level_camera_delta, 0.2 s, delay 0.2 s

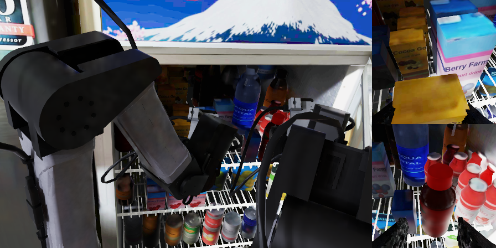R 249 405 591, -1 34 94, 100 -2 2, 44. L 56 445 579, 1 39 92, 100 5 -4, 44. Camera 529, 5 55 83, 100 -8 0

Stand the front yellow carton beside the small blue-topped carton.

R528509461487502504511 L549486496505493496494
